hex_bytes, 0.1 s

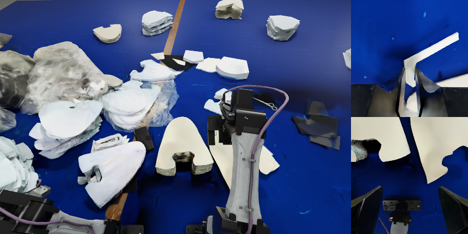R 177 560 322, 1 89 45, 100 0 0, 87. L -604 839 96, 14 97 19, 94 -7 -34, 15. Camera 873, -1 78 62, 100 1 0

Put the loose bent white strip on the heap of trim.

80080080080080080000095E7FC7D37AA80287FFFF
